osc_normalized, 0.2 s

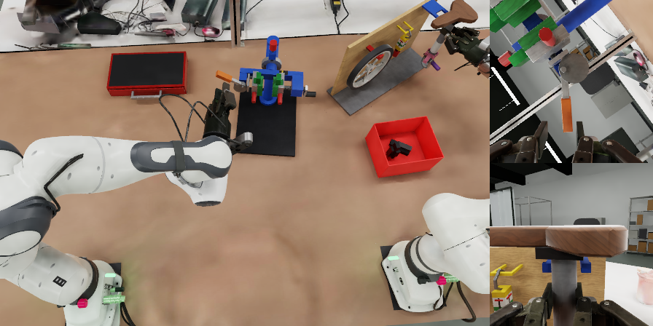R 766 -746 258, 85 53 -2, 53 -85 2, 28. L 481 59 363, 99 -13 -1, 7 59 -81, 36. Camera -164 24 1267, 41 -2 -91, -6 -100 -1

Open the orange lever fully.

[0.076, 0.045, 0.001, 0.000, 0.000, 0.000, 1.00, 0.000, 0.000, 0.000, 0.000, 0.000, 0.000, 0.18]
